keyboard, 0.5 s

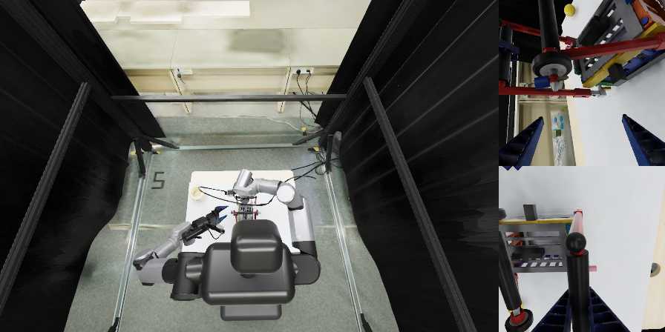R -11 1234 344, -1 100 -1, 0 1 100, 18. L -139 1296 270, 76 43 49, -15 84 -52, 85. Camera 1440, 1 91 42, 100 -1 0

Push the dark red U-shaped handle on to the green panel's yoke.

R> f13 x18
